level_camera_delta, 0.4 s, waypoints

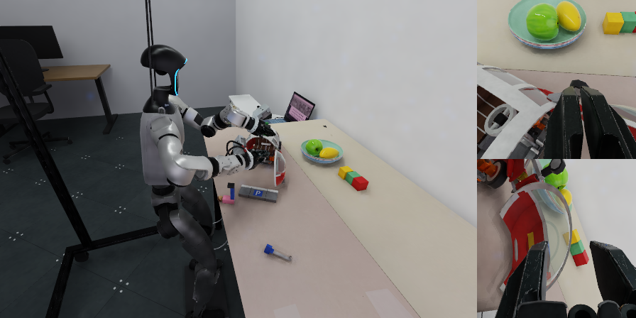R 97 448 742, 73 22 65, 48 -84 -26, 31. L 138 415 860, 85 48 22, 27 -4 -96, 4. Camera 587, 0 53 85, 100 0 0

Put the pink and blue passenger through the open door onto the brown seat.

R479504504468481506501 L499500497500501500499
